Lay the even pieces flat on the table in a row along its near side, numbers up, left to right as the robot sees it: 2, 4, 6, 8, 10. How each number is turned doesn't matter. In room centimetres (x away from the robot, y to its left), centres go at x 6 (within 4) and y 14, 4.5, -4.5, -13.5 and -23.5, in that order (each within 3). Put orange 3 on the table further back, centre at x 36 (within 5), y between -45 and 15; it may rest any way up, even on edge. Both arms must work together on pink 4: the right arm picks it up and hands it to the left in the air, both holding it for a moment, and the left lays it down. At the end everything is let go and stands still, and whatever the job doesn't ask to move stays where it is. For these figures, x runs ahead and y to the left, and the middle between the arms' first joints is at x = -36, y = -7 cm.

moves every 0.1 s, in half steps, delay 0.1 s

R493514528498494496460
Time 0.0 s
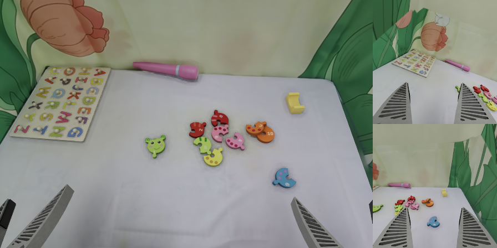C558 R562599271501537593600502498119e539561114 L432603276502539592595471511119e444556114

R485528559494488494460
R478538589492482492468
R477540605494480490493
R475540613493480488500
R475540613493480488500
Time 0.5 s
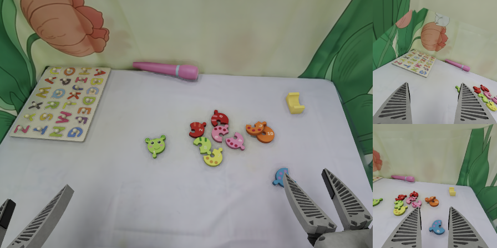C558 R557610291491545589599496512067e549582134 L432603276502539592595471511119e444556114

R475538613493478488500
R477540611493478488500
R479540611491480488500
R481540611491480488500
R484532599493484488500
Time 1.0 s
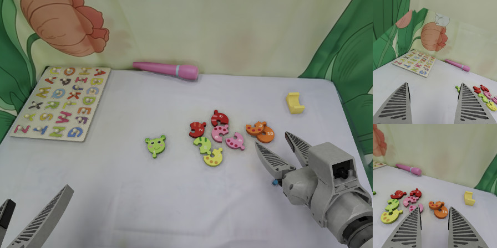C558 R550622317479553582595490531067e563596166 L432603276502539592595471511119e444556114

R488526587496486490500
R493520564496488492500
R496512552498492494500
R497502530
R501496512
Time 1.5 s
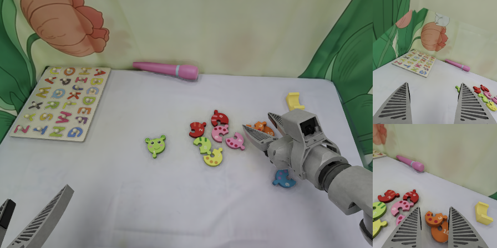C558 R548628331476558578591486539067e569596184 L432603276502539592595471511119e444556114

hold
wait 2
R500512508496500502500
R501528516492500504500
R500532510492500504500
R500530502
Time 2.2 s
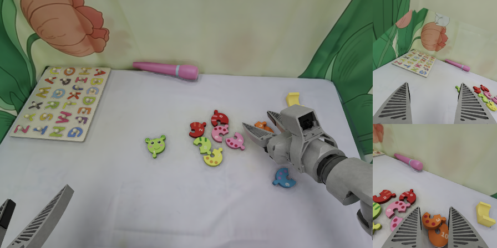C558 R548631333475560576591488539067e570596188 L432603276502539592595471511119e444556114

R498524496
R498522494
R498516494
R498508496
R498504498500500500479
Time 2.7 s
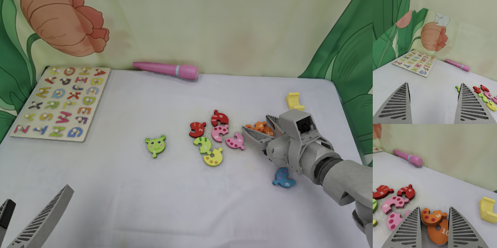C558 R549636333474560576591489540067e569596187 L432603276502539592595471511119e444556114

R498502498500500500479
R498502498500500500488
R498502498500500500488
R500502498500500500488
R500482498
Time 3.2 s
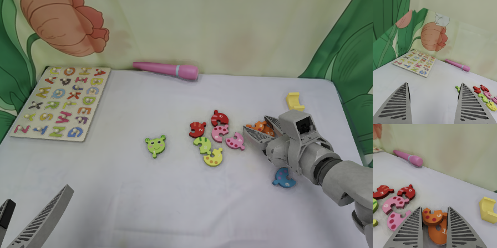C558 R549636333474560576591489540059e569596188 L432603276502539592595471511119e444556114

R500462498
R500452502
R502452504
R502470504
R502486504
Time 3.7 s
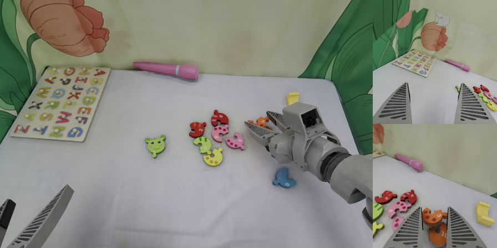C558 R548628333475560576591489540059e570596189 L432603276502539592595471511119e444556114

R500494502
R500494500
R500494500
hold
hold
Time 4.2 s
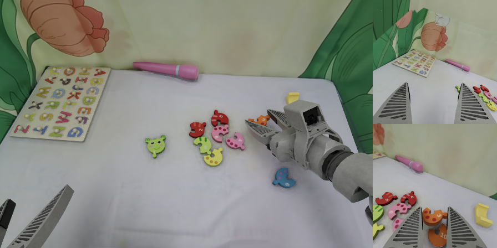C558 R548627333474560576591489540059e569596190 L432603276502539592595471511119e444556114

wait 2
R501500530506504508490
R503500560515508513490
R502498588521512519490
R500496600525512523490
R500508588521510521490
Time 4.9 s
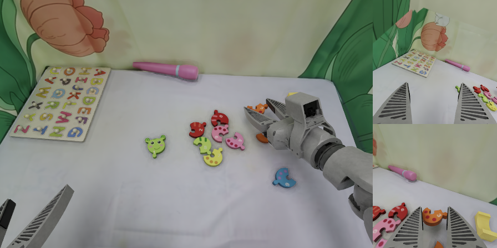C558 R549627348473547584594495533059e564597193 L432603276502539592595471511119e444556114

R501522570517508517490
R502534540510506510490
R501542514
R498536502
R498528500
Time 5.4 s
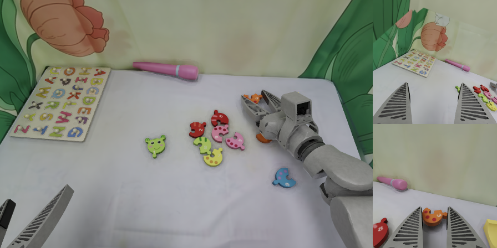C558 R550635357473538588596501529059e558596197 L432603276502539592595471511119e444556114

R498514502500500498514
R498504502500500498512
R498500502500500498509
hold
hold
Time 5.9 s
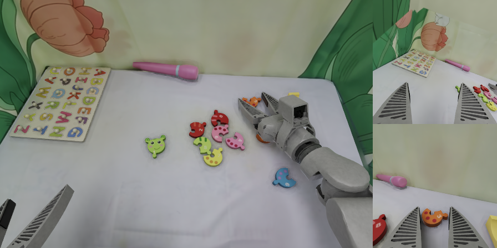C558 R549637357473538588596501529069e558596197 L432603276502539592595471511119e444556114

hold
hold
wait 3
R502472494
R503444488
R512448457494508500485
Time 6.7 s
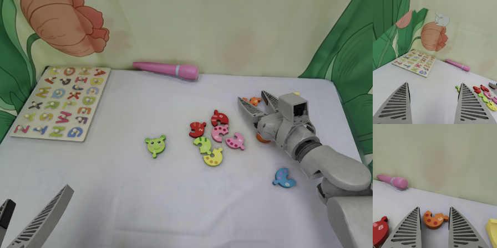C558 R549631356474538589596499529069e557597194 L432603276502539592595471511119e444556114

R515466427488514499485
R512494401484520499494
R515512387482524499500
R515522393482522499500
R514520405482520499500
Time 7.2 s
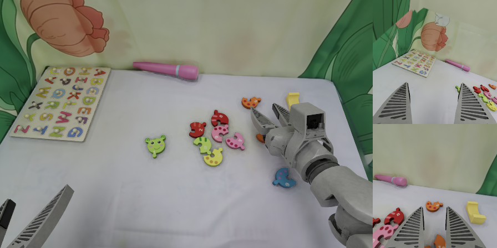C558 R554627335490549587599500512054e552598182 L432603276502539592595471511119e444556114

R507514432486514501500
R502510450492508500500
R503508474
R499508488
R500504496
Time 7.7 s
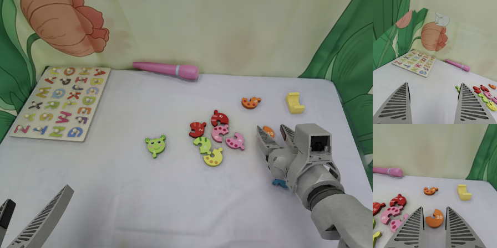C558 R555629324496555584600500505054e547598174 L432603276502539592595471511119e444556114

R500504498
R500504498
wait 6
R498514502
R498528506
R498532506
R500530504
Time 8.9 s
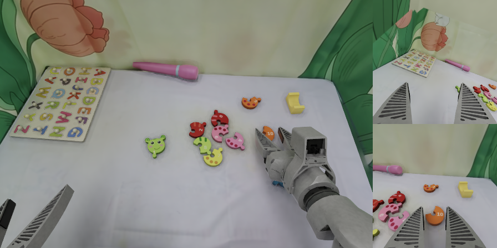C558 R555633325496555583600500505054e547598174 L432603276502539592595471511119e444556114

R500524502
R500518500
R500508500
hold
R500500502500500500478
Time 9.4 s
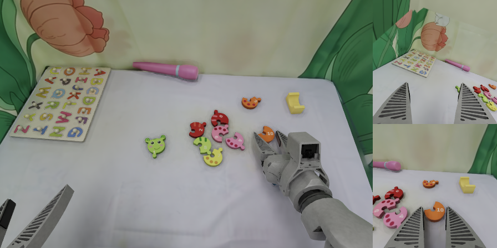C558 R555638325496555584600500505054e547598173 L432603276502539592595471511119e444556114

R500500502500500500478
R500500500500500500486
R502500500500500500487
R502500500500500500487
R500480500
R500460500
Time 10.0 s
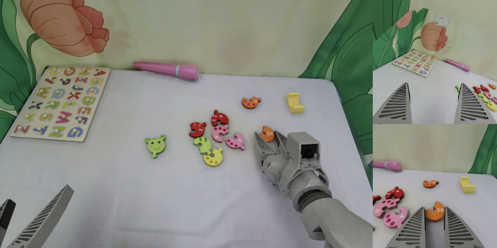C558 R555637324496555583600500505045e547598173 L432603276502539592595471511119e444556114

R502450504
R502452504
R500470504
R500486504
R500494502
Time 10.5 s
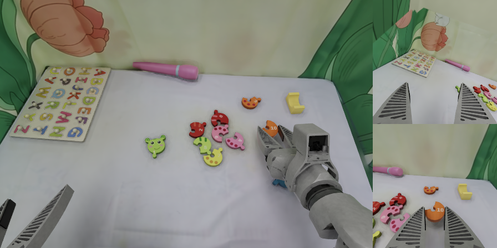C558 R555629325496555583600499505045e547598175 L432603276502539592595471511119e444556114

R500494502
R500494502
R500494502
hold
hold
hold
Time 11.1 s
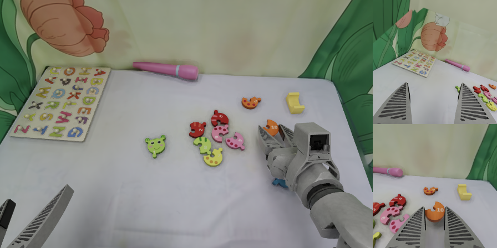C558 R555629325496555583600500505045e546598172 L432603276502539592595471511119e444556114

hold
R491500472
R482498447
R472502417
R470502401
R469504393
R469504393
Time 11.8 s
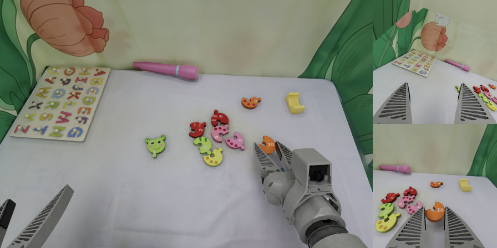C558 R548627306496554584600500505045e544593155 L432603276502539592595471511119e444556114

R471504393
R471504397
R478518419
R485534439
R494544464
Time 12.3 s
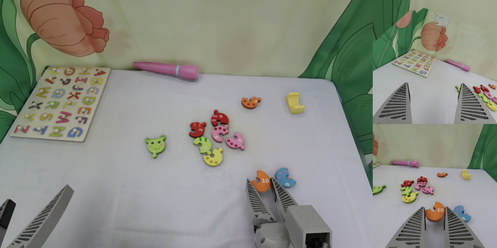C558 R541629286496554584600500505045e543583133 L432603276502539592595471511119e444556114

R499548484
R502538496
R504526498
R504514498500502500514
R502506498500502500512
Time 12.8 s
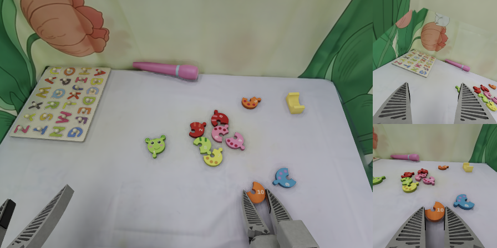C558 R541637284496555584600500505047e543580129 L432603276502539592595471511119e444556114

R502502498500500500509
hold
hold
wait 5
R500472496
R502442494
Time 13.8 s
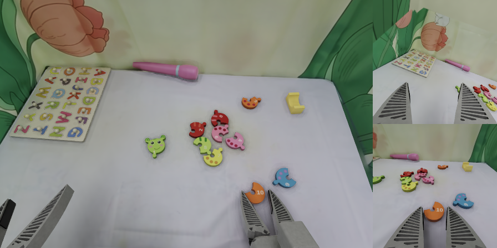C558 R542635284496555584600500505055e543580130 L432603276502539592595471511119e444556114

R534446506500500500507
R565464521500500498507
R576486533
R572502537
R557510529
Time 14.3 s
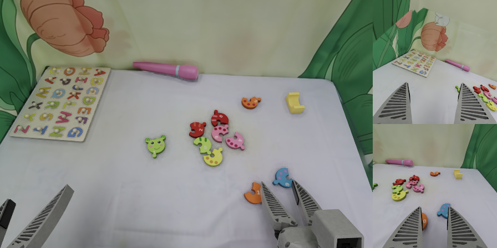C558 R556628288496555584600500505061e546584134 L432603276502539592595471511119e444556114

R539506522
R519502511
R506502504
hold
hold
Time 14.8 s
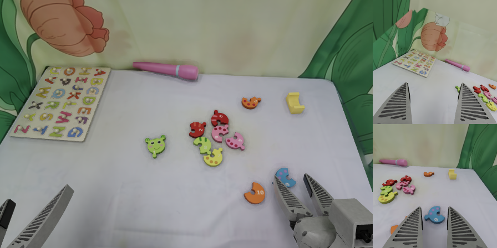C558 R561629291496555584600500505061e548587138 L432603276502539592595471511119e444556114

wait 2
R500512506
R501526512
R498530510
R498528506
R500524502
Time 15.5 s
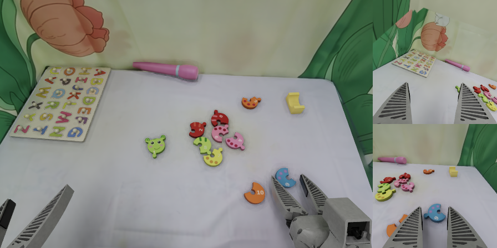C558 R561635292496555583600500505061e548587139 L432603276502539592595471511119e444556114

R502520500
R502510500
R500504498
R500502500500500500478
R502500500500500500478
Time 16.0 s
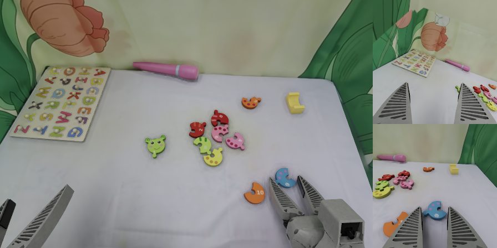C558 R561637292496555584600500505057e548587139 L432603276502539592595471511119e444556114

R502500500500500500487
R500500500500502500487
R500500500500502500487
R500480500
R502460500
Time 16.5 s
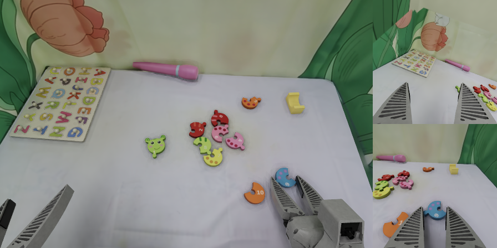C558 R560636292496555584600500504053e548587139 L432603276502539592595471511119e444556114

R502454500
R500456500
R500474502
R500490502
hold
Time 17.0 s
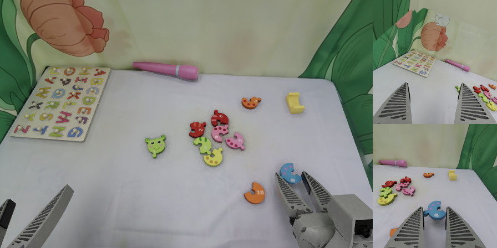C558 R561629292497555584600500504053e547587140 L432603276502539592595471511119e444556114

hold
R466498498500496500490
R432498493
R405498486498492500490
R393498483498492500490
R389498485500492498490
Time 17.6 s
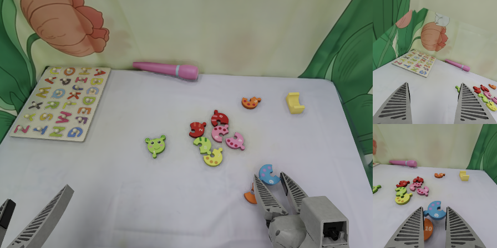C558 R542628291492555583600501510053e545586138 L432603276502539592595471511119e444556114

R387500485500492498490
R389500485500492500490
R389498487500492500490
R389498489500492498490
R389498489500492498490
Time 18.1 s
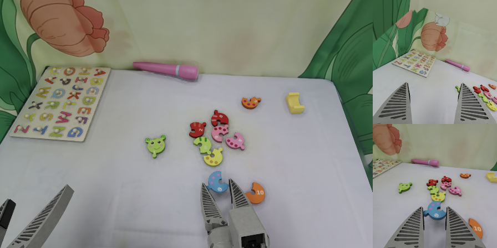C558 R511627286485555582598500518053e541584136 L432603276502539592595471511119e444556114

R406506492500492500490
R420514496500494500490
R456530500
R486544503
R502540502
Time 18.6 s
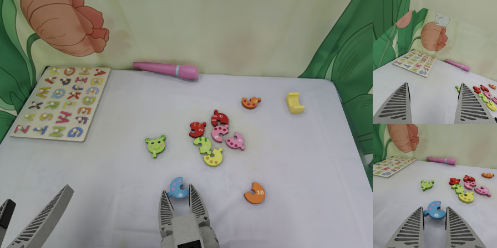C558 R495633285481555581598500522053e538584137 L432603276502539592595471511119e444556114

R500532498
R500516498500500500514
R500506498500500500512
R500500500500500500510
R500502500
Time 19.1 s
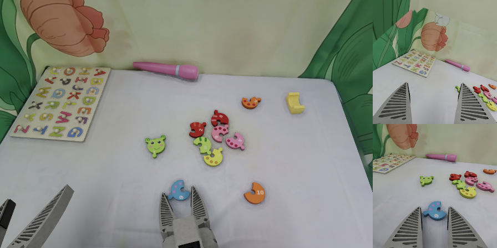C558 R495637285481555581598500522063e538584137 L432603276502539592595471511119e444556114

hold
hold
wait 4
R502474496
R504446492
R517442515500498500494
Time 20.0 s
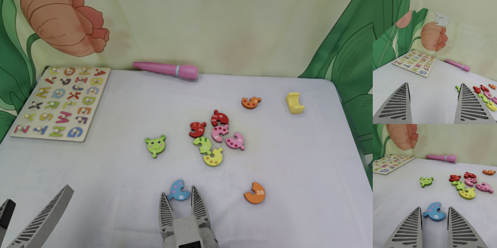C558 R495634285481555581598500522064e538585138 L432603276502539592595471511119e444556114

R530450543500498500494
R541470574
R542488592502496500500
R545498600
R545498600502494500500
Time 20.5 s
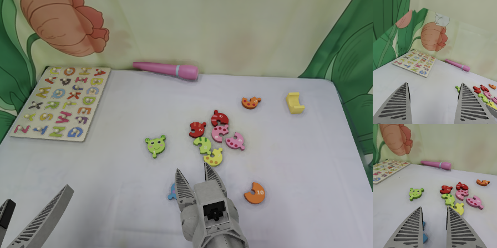C558 R506627301480555581597500524057e538592154 L432603276502539592595471511119e444556114

R545498600
R547500600500496500500
R544500598500494500500
R544498596
R540498584502496498500
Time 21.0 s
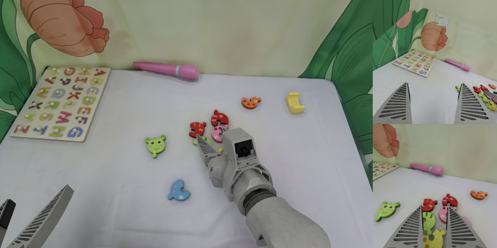C558 R518629325477556580596500528057e543597177 L432603276502539592595471511119e444556114

R531496575
R525496557502496500500
R516494543
R509496524
R500496508
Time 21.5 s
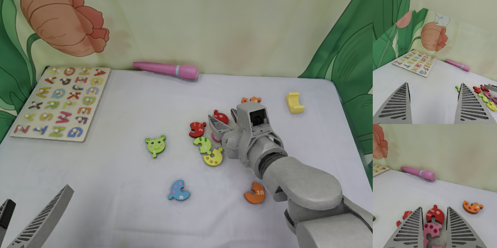C558 R524629338475555580595500530057e547598189 L432603276502539592595471511119e444556114

R496496500
R496496500
R496498500
R496498500
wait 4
R498514504
R496528508
R496534506
R498534502
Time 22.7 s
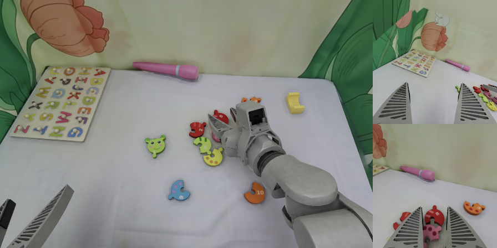C558 R524632339475555580595500530057e547598190 L432603276502539592595471511119e444556114

R500530498
R502526496
R502516498
R502510498
R502506498498500500477
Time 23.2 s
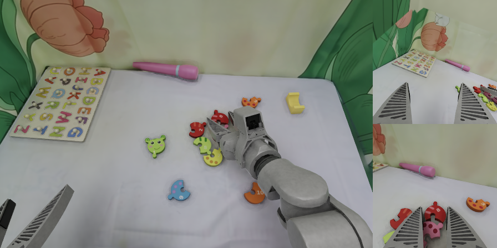C558 R523636339474554580595500530057e547598189 L432603276502539592595471511119e444556114

R502506498498500500477
R502506498498500500487
R502504498500500500487
R502504498500500500487
R502484500
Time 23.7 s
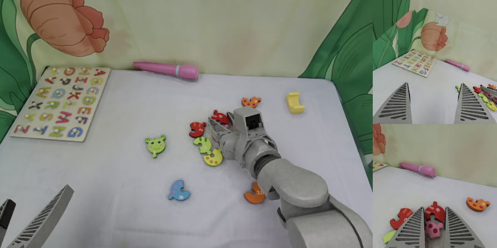C558 R523636339474554580595500530048e547598189 L432603276502539592595471511119e444556114

R502464500
R502450502
R500450504
R500468504
R498484504
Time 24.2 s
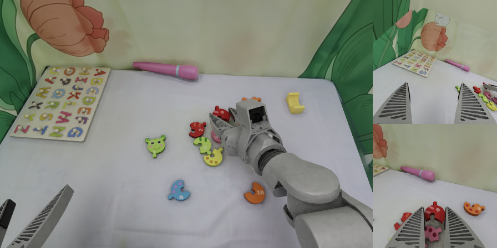C558 R524629339475555579595500530048e547597191 L432603276502539592595471511119e444556114

R498492502
R500494502
R500494502
R498494502
R498494502
R498496502
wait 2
R497496472
R494496444
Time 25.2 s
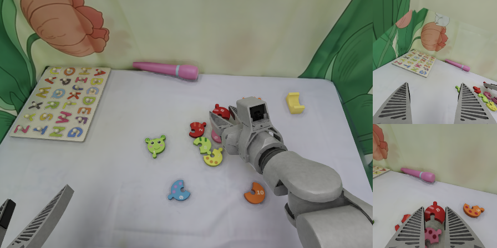C558 R523627338474554580595500531048e547597188 L432603276502539592595471511119e444556114

R492506410
R491510394
R491510386
R493510384
R493510384
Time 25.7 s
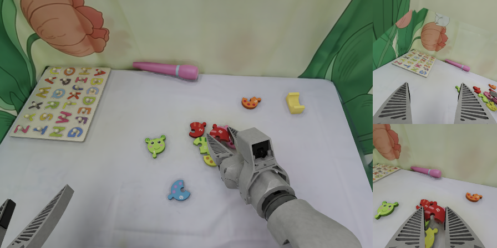C558 R520625314474554580595501531048e547596167 L432603276502539592595471511119e444556114

R491508384
R489506388
R491506392
R494522412
R495538432
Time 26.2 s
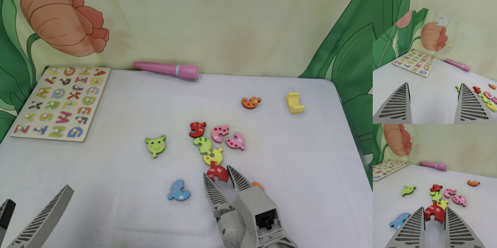C558 R517626290474554580595501531048e549589142 L432603276502539592595471511119e444556114

R498548462
R501552482
R504540494
R506530498
R504518498498502498514
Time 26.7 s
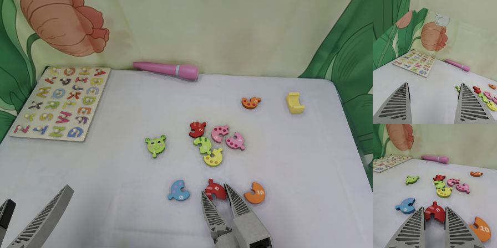C558 R517635285474554580595501531048e550584134 L432603276502539592595471511119e444556114

R504510498498502498512
R502504498500500498509
R504502498
R504504498
R502504498
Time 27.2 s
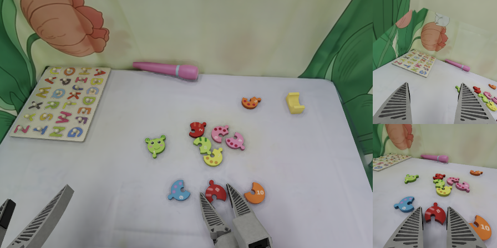C558 R517635285474555580595500530058e550584134 L432603276502539592595471511119e444556114

hold
hold
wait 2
R502476496
R502450494
R513444517500500500493
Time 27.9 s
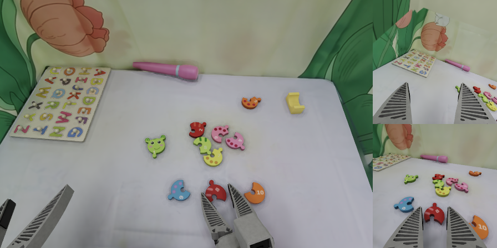C558 R518631285475555580595499530058e550586137 L432603276502539592595471511119e444556114

R524452541498500502493
R537474576
R540494596
R541506602
R539504600
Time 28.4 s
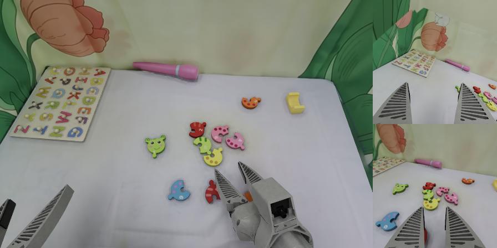C558 R527628301475556579595500530051e551593152 L432603276502539592595471511119e444556114

R534502587
R529502575
R520502555
R516498543
R505494524
